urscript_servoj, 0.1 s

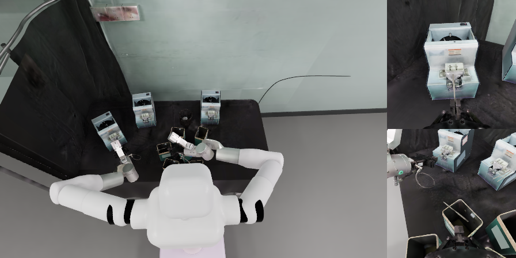R joints 68 38 -93 -111 70 26 -10, 380 94 161, 32 74 -59, 92 -39 1, 0. L joints -58 67 109 -110 -82 -34 72, 424 407 94, 77 48 -42, 53 -85 0, 2. Camera -128 -20 1319, 48 -2 -88, -1 -100 1
servoj([1.1809, 0.6664, -1.6270, -1.9350, 1.2200, 0.4554, -0.1771]) # right
rq_move(255) # right
servoj([-1.0204, 1.1758, 1.8946, -1.9285, -1.4333, -0.5920, 1.2620]) # left
rq_move(248) # left

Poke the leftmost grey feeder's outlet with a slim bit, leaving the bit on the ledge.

servoj([-1.0172, 1.1711, 1.8970, -1.9372, -1.4164, -0.5951, 1.2830]) # left
rq_move(255) # left
